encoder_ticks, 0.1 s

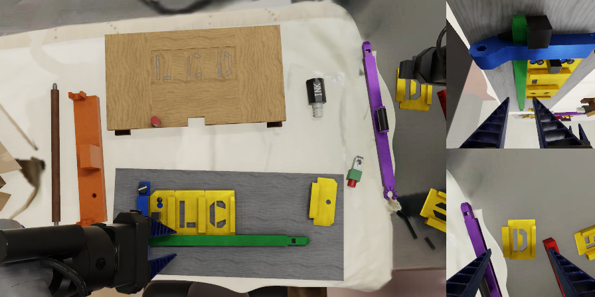R joints -63 -55 58 -55 -73 66 -69, 499 -381 67, 23 -8 -97, -9 -99 6, 88. L joints -11 55 -39 -125 63 58 -47, 206 73 49, 0 -54 -84, 100 1 0, 37. Camera 304 1 749, 10 -3 -100, 0 -100 3
1326,1427,2710,1418,1213,2801,1259,88,1917,2669,1600,627,2768,2708,1508,37

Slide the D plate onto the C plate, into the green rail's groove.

1335,1432,2711,1422,1219,2779,1261,89,1916,2656,1592,641,2758,2705,1512,35
